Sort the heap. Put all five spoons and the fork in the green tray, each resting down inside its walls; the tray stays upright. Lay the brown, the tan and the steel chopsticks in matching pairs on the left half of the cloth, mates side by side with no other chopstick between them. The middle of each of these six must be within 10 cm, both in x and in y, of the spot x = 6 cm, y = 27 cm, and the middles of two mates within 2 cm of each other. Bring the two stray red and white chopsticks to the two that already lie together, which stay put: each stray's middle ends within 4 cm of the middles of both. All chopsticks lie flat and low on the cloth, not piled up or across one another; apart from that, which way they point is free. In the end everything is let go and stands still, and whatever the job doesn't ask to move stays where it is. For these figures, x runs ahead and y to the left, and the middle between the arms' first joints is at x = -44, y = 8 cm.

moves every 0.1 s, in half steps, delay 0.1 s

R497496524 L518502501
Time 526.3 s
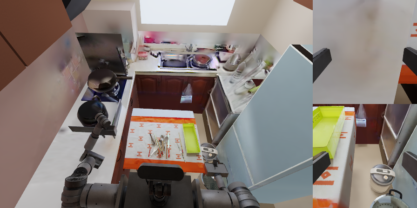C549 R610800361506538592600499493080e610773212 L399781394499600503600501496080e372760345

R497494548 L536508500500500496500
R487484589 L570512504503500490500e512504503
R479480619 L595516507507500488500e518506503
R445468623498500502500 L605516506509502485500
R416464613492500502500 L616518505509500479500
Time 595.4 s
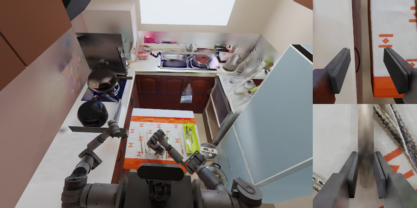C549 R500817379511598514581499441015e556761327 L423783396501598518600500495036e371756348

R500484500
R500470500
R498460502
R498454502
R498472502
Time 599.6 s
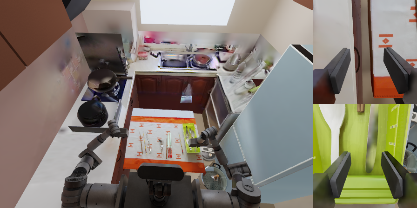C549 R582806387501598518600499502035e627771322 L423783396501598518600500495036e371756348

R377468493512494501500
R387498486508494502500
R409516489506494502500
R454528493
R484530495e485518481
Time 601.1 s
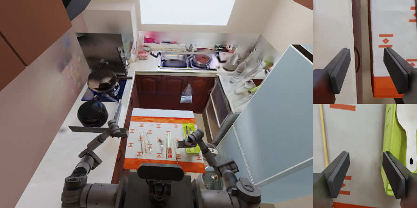C549 R557805385499597525600499506036e611774324 L423783396501598518600500495036e371756348

hold
R489502491500500500485
R477506481502500500485
R464510470502498500495
R458510464502498500500
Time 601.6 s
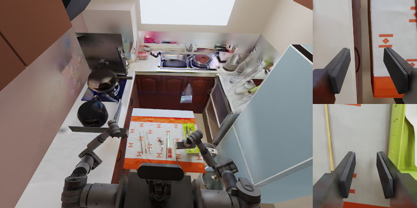C549 R554806382499597526600500505022e609775323 L423783396501598518600500495036e371756348

R456510464504498502500
R456512464504496502500
R458516464504498500500
R460518466
R475528477
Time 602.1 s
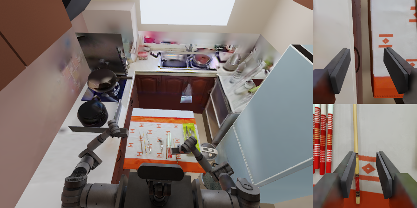C549 R543810373499596529600500506022e604779319 L423783396501598518600500495036e371756348

R489536491
R498528494
R500518496
R500512500
R502508500
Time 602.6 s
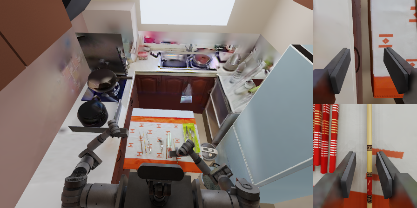C549 R540816371498596530600500507022e603781315 L423783396501598518600500495036e371756348

R502504500502498500478
R500502500502498500478
hold
hold
hold
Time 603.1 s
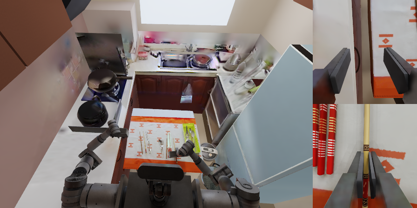C549 R540817371498595530600500507005e603781314 L423783396501598518600500495036e371756348

R502484500
R500470500
R498458504e483492513
R498452502e479490515
R496472500
R498492502
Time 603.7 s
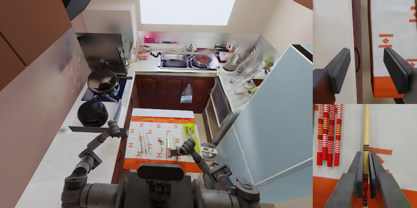C549 R541809371498595530600499507005e600780317 L423783396501598518600500495036e371756348

hold
hold
R476498507
R453498515500500502496
R411496525498496506496
R384496533498494508496
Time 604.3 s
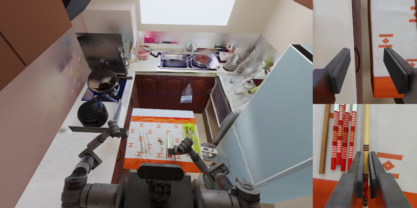C549 R534808373497595530600501507005e595778319 L423783396501598518600500495036e371756348

R368494535499492510496
R364494536499492510496
R364494536499492510496
R362492534499492510496
R364496534499492510496
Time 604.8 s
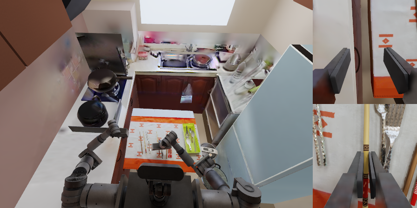C549 R499808384486595528599510513005e573770325 L423783396501598518600500495036e371756348

R366500534498492508496
R411522521
R450540507
R480536501
R496524498
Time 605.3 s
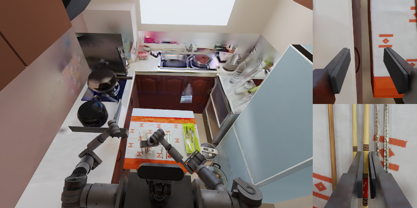C549 R476813390481594527597515517005e556760327 L423783396501598518600500495036e371756348

R500510500
Re508502506
hold
hold
hold
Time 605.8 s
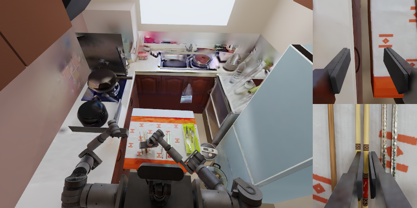C549 R475815389481594527597515517005e556760327 L423783396501598518600500495036e371756348

hold
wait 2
R500502500500500502514
R500500500500500502506
hold
hold
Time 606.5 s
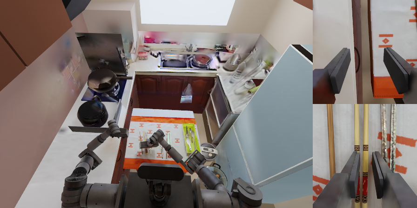C549 R475815390480594527597516517012e556761327 L423783396501598518600500495036e371756348

hold
hold
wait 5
R500484500
R500468500
R514442491498504496525
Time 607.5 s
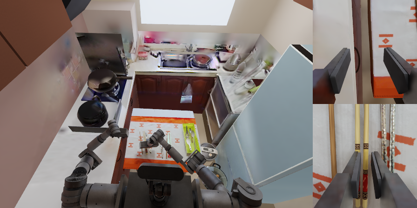C549 R475813390480594527597515517011e557760328 L423783396501598518600500495036e371756348

R529420482496508494526
R562438466493512490507
R595466449491516486500
R607486442491516484500
R607496440491516486500
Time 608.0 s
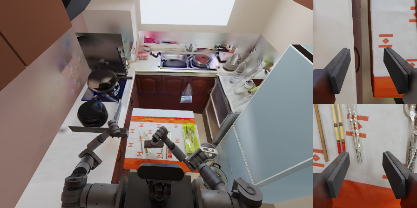C549 R492799379492597521600507506036e561760330 L423783396501598518600500495036e371756348

R584510453493512490500
R562524466496506494500
R535530482
R510530495
R502516498e512502503
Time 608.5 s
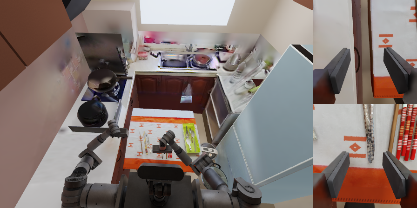C549 R508803370500598517600500499036e570768327 L423783396501598518600500495036e371756348

R502506498e508498508
R502500504
hold
hold
hold
R508518500500500500485
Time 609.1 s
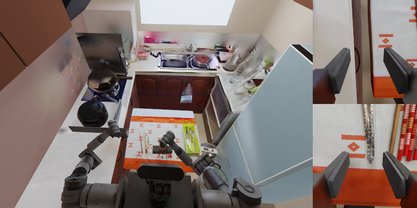C549 R509805370500599517600500499036e572769327 L423783396501598518600500495036e371756348

R516534499500500500485
R514546499500502500495
R508550500
R506538496
R504526498
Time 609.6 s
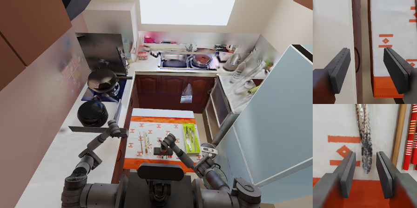C549 R511814370500598518600501498022e575772324 L423783396501598518600500495036e371756348

R500514500e511496509
R500508498e511494513
R504502504500500498478
R502502502500500498478
R500500500500500500488
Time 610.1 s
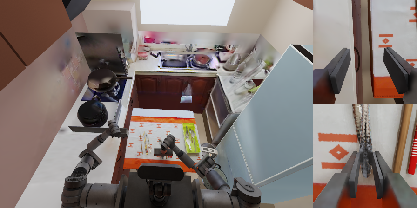C549 R511817370500599517600500498013e577772325 L423783396501598518600500495036e371756348

R500500500500500500488
R500500500500500500488
R500486500
R500472500
R498458502
R498452502
R496472502
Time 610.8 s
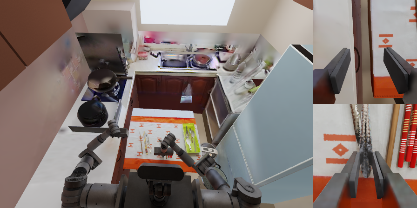C549 R512811370501599517600499498013e576771327 L423783396501598518600500495036e371756348

R496492502
hold
hold
R520492503
R540482508
R577472518
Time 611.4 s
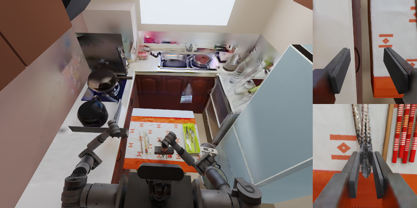C549 R513808370500599517600500498013e578769328 L423783396501598518600500495036e371756348

R608464524500498500490
R626474531
R634486531
R640496530502500500490
R640500530
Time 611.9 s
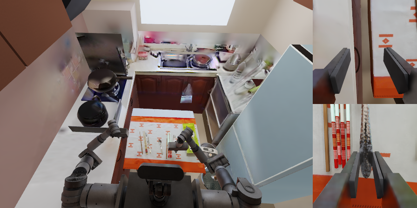C549 R542801376500599517600500501013e599770330 L423783396501598518600500495036e371756348

R640502528e597504475
R640502526500500498490e591502471
R631516523
R627528523
R579548512
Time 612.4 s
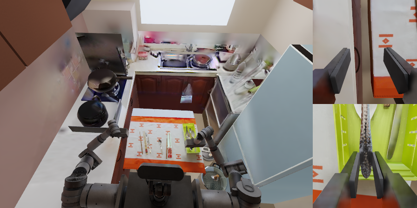C549 R576803383499598518600500503013e623771323 L423783396501598518600500495036e371756348

R534562502
R508546496
R504526496
R502510500500500500514
R500504500500500500510
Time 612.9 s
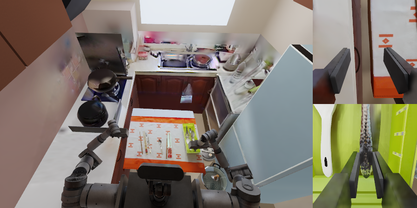C549 R583813384500598518600500501017e630773317 L423783396501598518600500495036e371756348

R500500500
hold
hold
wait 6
R500484500
R500468500
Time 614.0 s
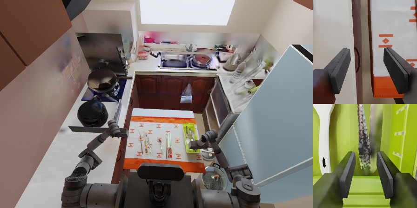C549 R584813384500598517600500501023e629773318 L423783396501598518600500495036e371756348

R476444493498500500513
R453426485496502500513
R413446477496502500500
R384476464494504500500
R371490457492504502500
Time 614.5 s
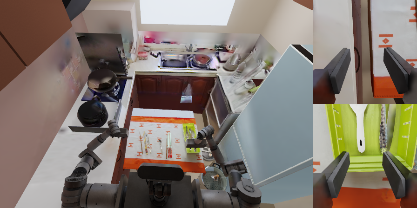C549 R572801379501599513600499498036e619770326 L423783396501598518600500495036e371756348

R369494455490502503500
R369496455488502503500
R369494455490504503500
R371496453490504501500
R371496451490502501500
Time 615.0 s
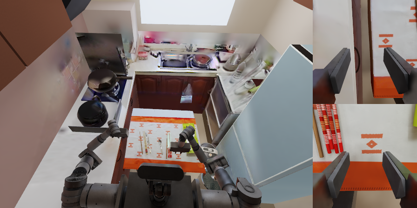C549 R539800367501600503600499492036e593770330 L423783396501598518600500495036e371756348

R396508460494500502500
R420522468
R461528482
R488528493
R498516498e510500505
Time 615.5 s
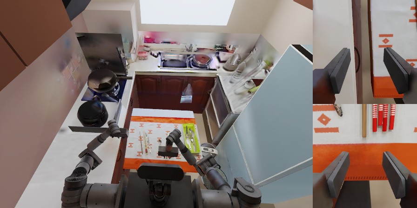C549 R519804360500600500600500492036e577770327 L423783396501598518600500495036e371756348

R500504498e509496510
R504500504
hold
hold
hold
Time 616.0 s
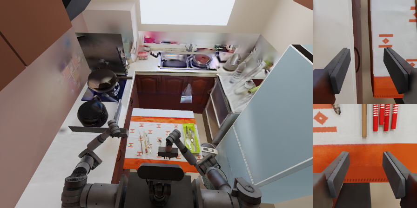C549 R519805360500600500600500492036e578770327 L423783396501598518600500495036e371756348

hold
R496518500498500500476
R494536502498500500476
R498546500500500498493
R500548498
R500536498
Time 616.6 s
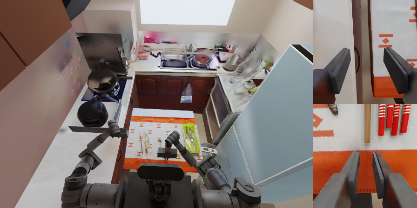C549 R518812360500600500600500491014e579772325 L423783396501598518600500495036e371756348

R502524498
R502514498
R502508498e512498505
Re510496507
R504500504
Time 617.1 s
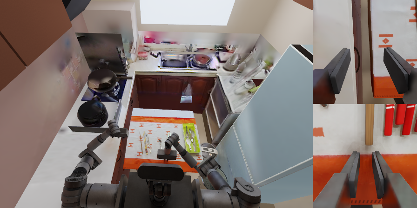C549 R518817360500600499600500492013e580774324 L423783396501598518600500495036e371756348

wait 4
R500498504
R500498508
R501498512
R501500510
R501500510
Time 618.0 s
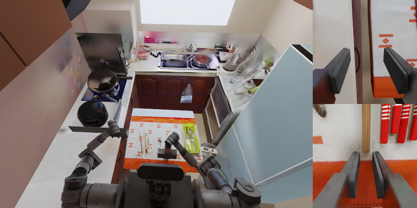C549 R519817362501600499600499491013e581773325 L423783396501598518600500495036e371756348

R501500510
R500500506
R500502502
R500502500500500500487e508496508
R500502500500500500487e508496508
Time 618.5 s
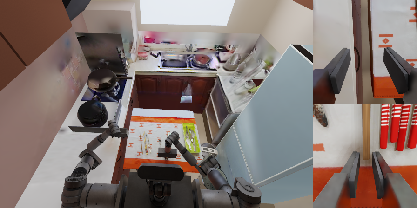C549 R519817363501600499600499491009e581772326 L423783396501598518600500495036e371756348

hold
hold
hold
R500484500
R500470500
R498460502
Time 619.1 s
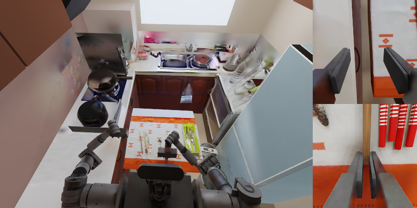C549 R519816363501600499600499491005e582771328 L423783396501598518600500495036e371756348

R498454502
R496470502
R496492502
hold
hold
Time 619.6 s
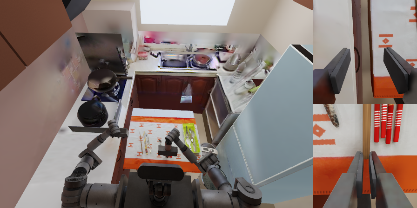C549 R519809364501600499600499491005e580768330 L423783396501598518600500495036e371756348

R478498503500498504496
R454498509500496508496
R417498515499490518496
R387496520499484526496
R375494521500480532496
R369492523500478536496
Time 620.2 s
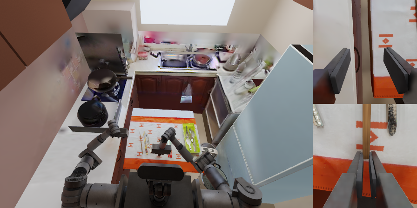C549 R499809368484599499599516501005e572766330 L423783396501598518600500495036e371756348

R373498523500482534496
R375504521500484530496
R418526511499488516496
R460544502498494506496
R482536499
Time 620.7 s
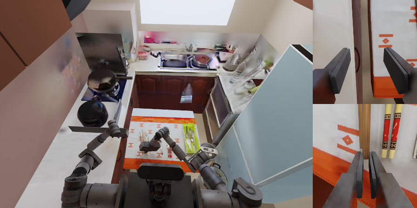C549 R471811374461592496591540515005e562761330 L423783396501598518600500495036e371756348

R498524496
R500510498
hold
hold
hold
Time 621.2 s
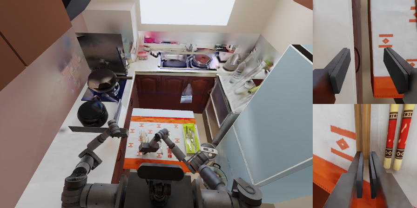C549 R469815373460591495590540515005e561762328 L423783396501598518600500495036e371756348

R500500500500500500514
R500500500500500500506
hold
hold
hold
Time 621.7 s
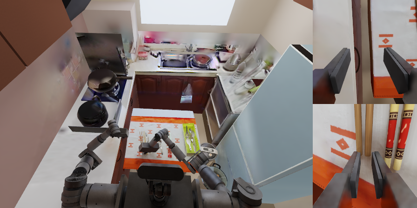C549 R469815373460591495590540515012e561762329 L423783396501598518600500495036e371756348

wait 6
R500484500
R500468500
R516442507508502494525
R533420512513504485525
R572438528521506477506
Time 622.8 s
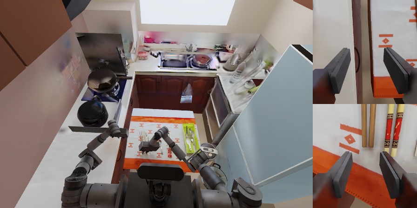C549 R472806373464593497592536515033e562760331 L423783396501598518600500495036e371756348

R608464538528508468500
R622482539528508466500
R623490541528508466500
R602506534521506475500
R577520524513504485500e538524492
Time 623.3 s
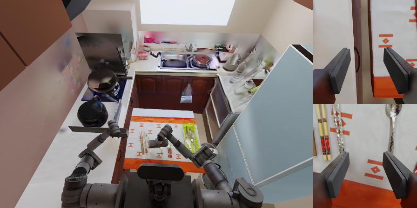C549 R500800382492597522599505514037e571759336 L423783396501598518600500495036e371756348

R543528514506502494500e519528481
R510532499
R500518498
R500506498
hold
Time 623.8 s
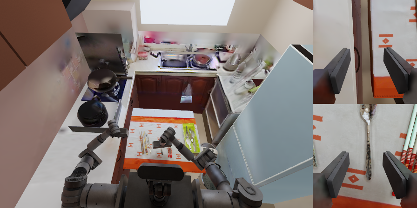C549 R507805385497597525599500513037e576763334 L423783396501598518600500495036e371756348

hold
hold
R504516500500500500481
R508534500500500500481
R508546498500500500494
R506550498
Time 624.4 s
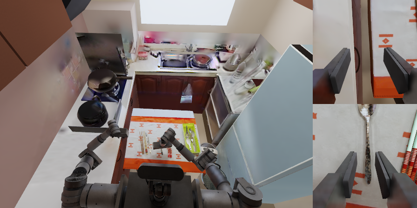C549 R508809385496597526599500513019e577765333 L423783396501598518600500495036e371756348

R504538498
R504524498
R502514500
R502508500
R500504500500500500482
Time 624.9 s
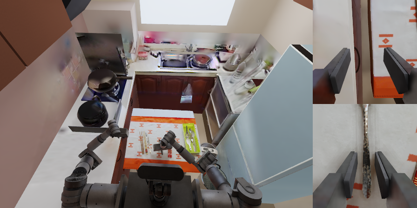C549 R509817385496597526599500513018e579768330 L423783396501598518600500495036e371756348

R500502500500500500482
R500500498500500500494
R500500500500500500494
R500502500500500500494
R500486498
R500470498
R498460502
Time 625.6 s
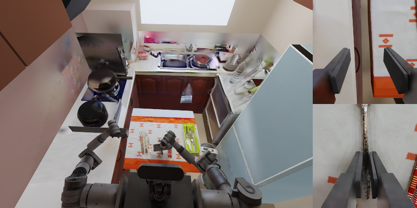C549 R509816384497597526599500513007e579768331 L423783396501598518600500495036e371756348

R498454502
R498472502
R498492502e490500497
Re492504494
hold
